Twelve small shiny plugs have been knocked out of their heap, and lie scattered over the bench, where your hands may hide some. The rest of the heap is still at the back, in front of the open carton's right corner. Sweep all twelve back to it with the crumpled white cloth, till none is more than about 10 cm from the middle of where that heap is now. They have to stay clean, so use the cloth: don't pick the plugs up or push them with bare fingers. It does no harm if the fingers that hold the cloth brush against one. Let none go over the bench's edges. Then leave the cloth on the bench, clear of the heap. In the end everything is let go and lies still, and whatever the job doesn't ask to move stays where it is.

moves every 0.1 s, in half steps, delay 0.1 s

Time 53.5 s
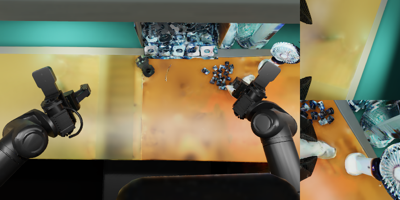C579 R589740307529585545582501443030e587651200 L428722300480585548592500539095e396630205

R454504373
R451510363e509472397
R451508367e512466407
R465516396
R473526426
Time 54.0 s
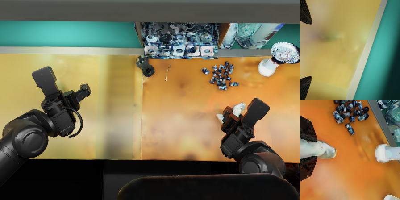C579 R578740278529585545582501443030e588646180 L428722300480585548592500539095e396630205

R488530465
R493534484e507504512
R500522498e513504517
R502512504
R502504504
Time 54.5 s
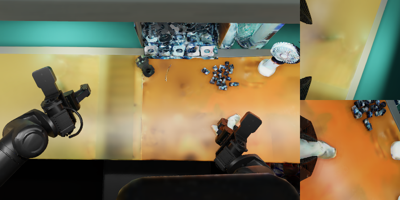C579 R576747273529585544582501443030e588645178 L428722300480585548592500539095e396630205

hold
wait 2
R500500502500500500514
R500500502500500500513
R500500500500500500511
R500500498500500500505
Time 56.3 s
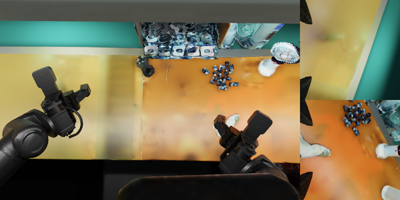C579 R574723270529585544582501443093e593640171 L428722300480585548592500539094e396630205

R500490498
hold
hold
hold
hold
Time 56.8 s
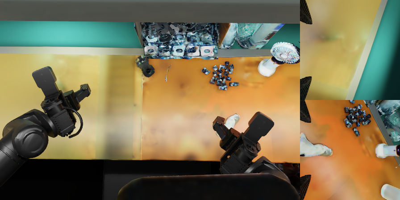C579 R574722269529585544582501443095e594639170 L428722300480585548592500539094e396630205

hold
hold
hold
hold
hold
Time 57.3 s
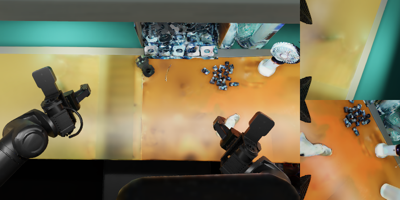C579 R574722269529585544582501443095e594639170 L428722300480585548592500539094e396630205

hold
hold
hold
hold
hold
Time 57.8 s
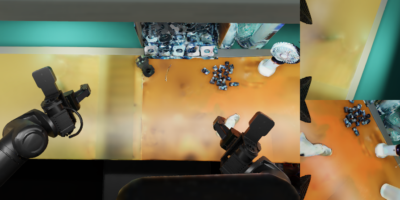C579 R574722269529585544582501443095e594639170 L428722300480585548592500539094e396630205

done
